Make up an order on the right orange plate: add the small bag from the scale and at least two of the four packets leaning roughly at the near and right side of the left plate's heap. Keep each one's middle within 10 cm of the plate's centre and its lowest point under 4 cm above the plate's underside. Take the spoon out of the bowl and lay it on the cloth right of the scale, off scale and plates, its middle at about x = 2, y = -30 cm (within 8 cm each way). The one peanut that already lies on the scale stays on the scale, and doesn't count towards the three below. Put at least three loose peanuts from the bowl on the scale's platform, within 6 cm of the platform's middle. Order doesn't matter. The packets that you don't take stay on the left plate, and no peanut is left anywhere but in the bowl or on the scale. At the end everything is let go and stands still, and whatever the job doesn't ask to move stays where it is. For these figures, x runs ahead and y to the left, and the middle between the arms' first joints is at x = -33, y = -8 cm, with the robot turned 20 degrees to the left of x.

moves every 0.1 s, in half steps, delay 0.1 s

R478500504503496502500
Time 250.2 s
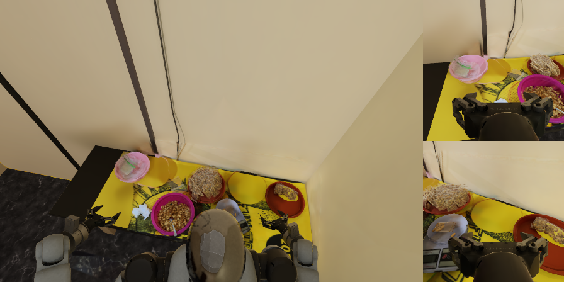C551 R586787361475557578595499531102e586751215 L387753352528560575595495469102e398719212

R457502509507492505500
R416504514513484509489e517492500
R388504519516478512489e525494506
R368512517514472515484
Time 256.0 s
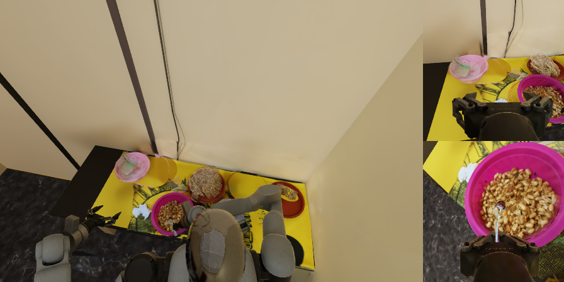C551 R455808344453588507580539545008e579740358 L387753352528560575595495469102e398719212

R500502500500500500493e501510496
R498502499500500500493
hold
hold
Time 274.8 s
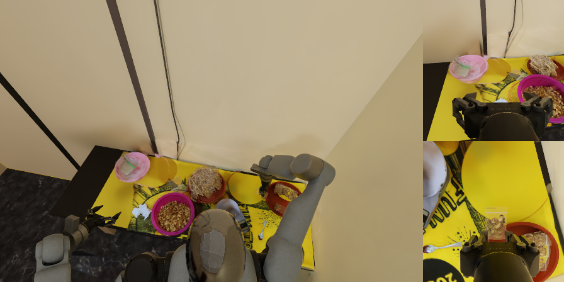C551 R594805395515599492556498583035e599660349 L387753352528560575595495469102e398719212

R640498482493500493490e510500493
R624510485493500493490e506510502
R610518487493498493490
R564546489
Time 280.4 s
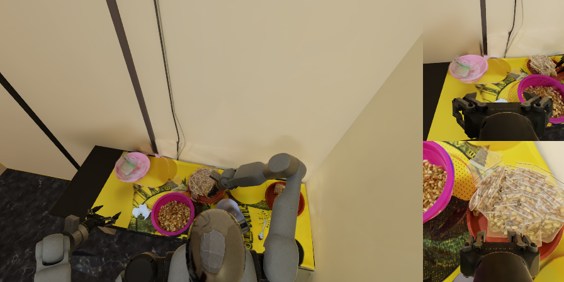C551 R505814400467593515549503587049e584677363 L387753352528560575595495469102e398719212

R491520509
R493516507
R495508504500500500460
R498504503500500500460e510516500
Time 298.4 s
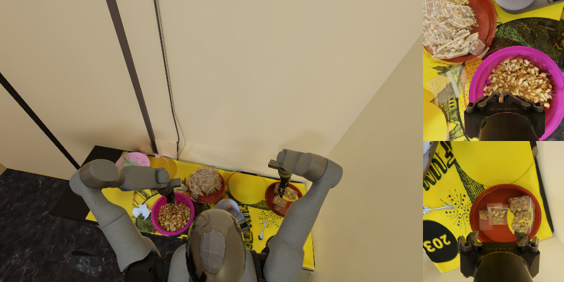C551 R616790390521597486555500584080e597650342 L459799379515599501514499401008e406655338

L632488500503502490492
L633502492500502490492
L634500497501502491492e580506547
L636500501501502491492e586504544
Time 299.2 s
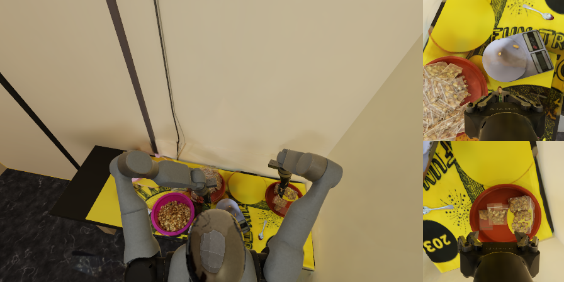C551 R616790390521597486555500584080e597650342 L512797378528596502513498401008e431660353

L571540504
L547558504
L539566503
L523560502e513562524
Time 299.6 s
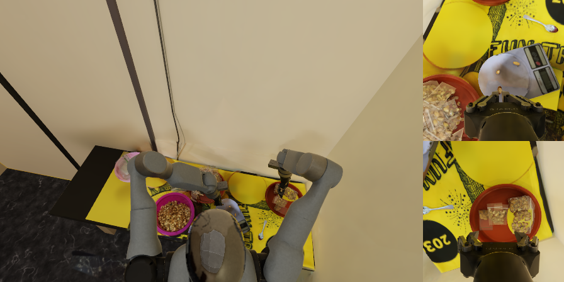C551 R616790390521597486555500584080e597650342 L526806378530595502513498401008e441669359

L515546503e500556517
L509530501
L503520502
L503510502501500498514
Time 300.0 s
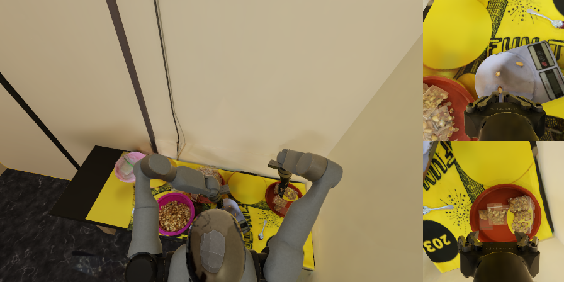C551 R616790390521597486555500584080e597650342 L528815378530595502513498401008e443678363

L502506501500500500512
L500502500500500500509
Le492508501
Le492508501
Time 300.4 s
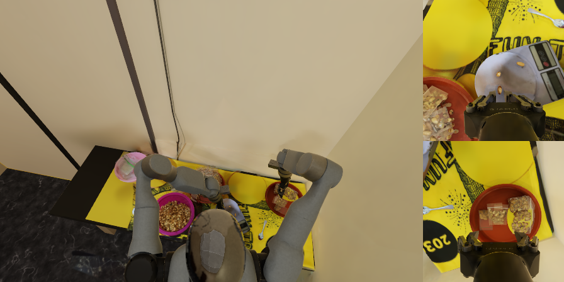C551 R616790390521597486555500584080e597650342 L529816379531595503513498401018e443679363

hold
hold
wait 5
L494484498
L488466499
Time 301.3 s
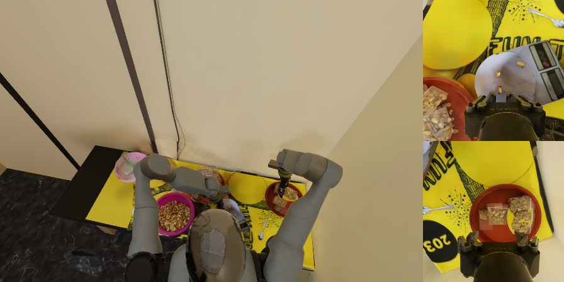C551 R616790390521597486555500584080e597650342 L528815378531595502513498401018e441679363

L477432498
L466408496
L434418493499492504500
L403440485497484508500
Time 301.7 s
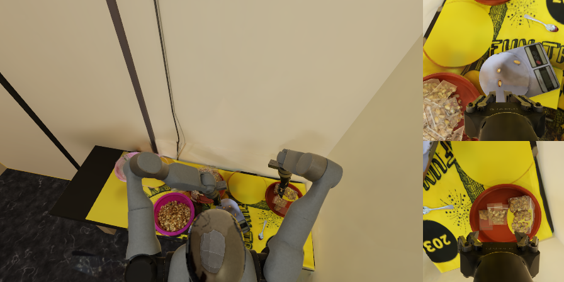C551 R616790390521597486555500584080e597650342 L522801379530595503515499401018e434669358

L379472481496478509500
L375492483496476509500e453444452
L373502479495476511500e467442452
L371500485496476512500
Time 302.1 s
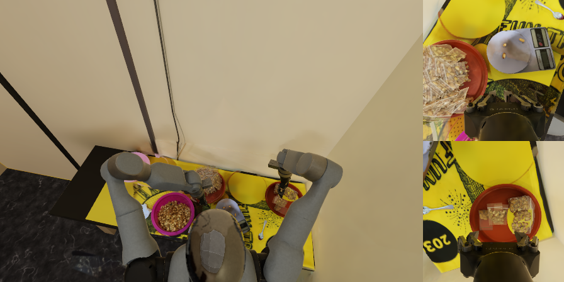C551 R616790390521597486555500584080e597650342 L498796376523597505530497405018e421659349

L372502483496474512500
L372502483496474512500e463464452
L400530486497480508500e492478480
L422556489498484506500
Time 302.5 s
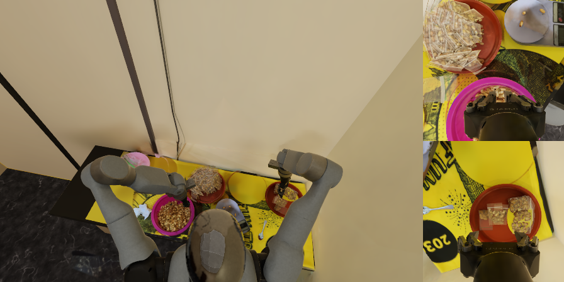C551 R616790390521597486555500584080e597650342 L473797374515599506547499412018e413653341

L456560489498492503500
L488548496e525518527
L499524504e529504518
L498508503
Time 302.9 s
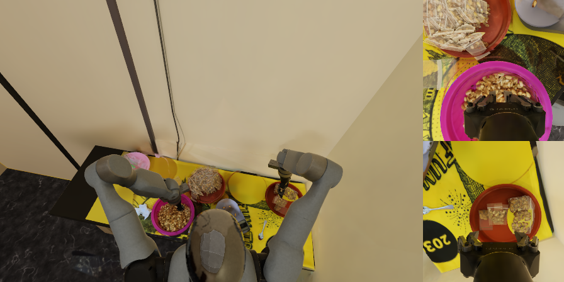C551 R616790390521597486555500584080e597650342 L466807372513599506551499414018e415655344

hold
hold
hold
hold
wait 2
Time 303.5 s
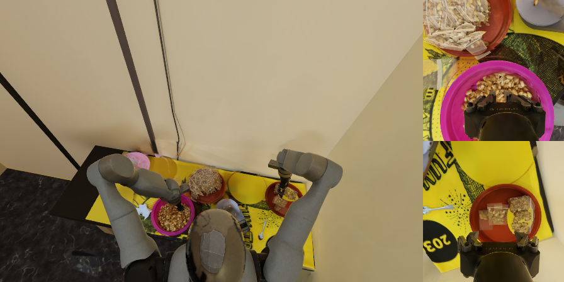C551 R616790390521597486555500584080e597650342 L466808373513599506551499414018e416655345

hold
L499514502
L500530503
L502536501
L503532502e521518522
L503524502e522512518
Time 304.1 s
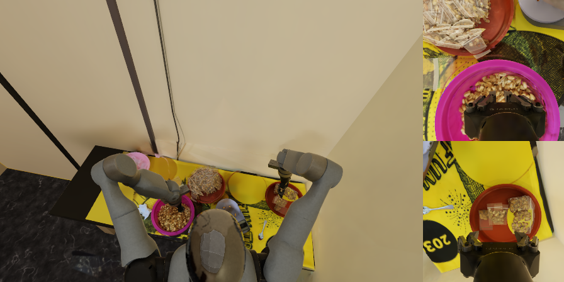C551 R616790390521597486555500584080e597650342 L466813373513599506551499414018e417659348

L499518502
L499510502499500502481
L499504502500500500481
L500500500500500500489
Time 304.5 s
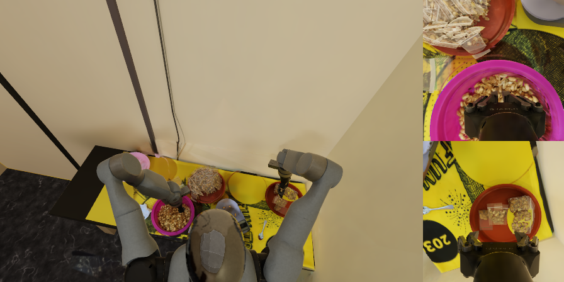C551 R616790390521597486555500584080e597650342 L467816373512599506551499414009e420661350

L500500497500500500493
L500500497500500500493
L500500497500500500493
hold
hold
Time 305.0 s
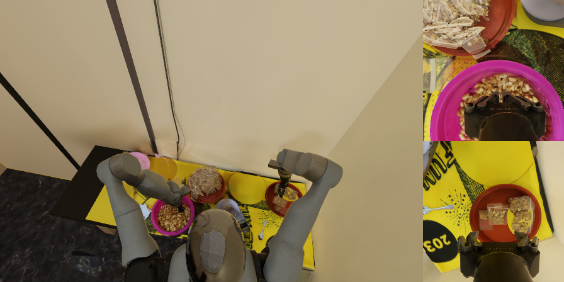C551 R616790390521597486555500584080e597650342 L467816373512599506551499414008e420660350

hold
L500480500
L500460500
L509422501
L516396499
L566416500503502495493
